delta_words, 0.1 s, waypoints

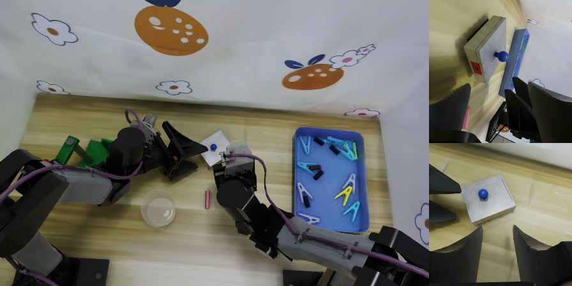R 47 785 255, -20 39 90, 97 -4 24, 41. L -35 798 285, 79 40 46, 33 -92 23, 78. Camera 862, 1 93 37, 100 -1 0

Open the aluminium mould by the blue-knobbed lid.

R left 20 away 16 tipaway 1 cw 2 tipleft 2 close 1 L left 21 up 35 away 1 tipaway 1 cw 1 close 1
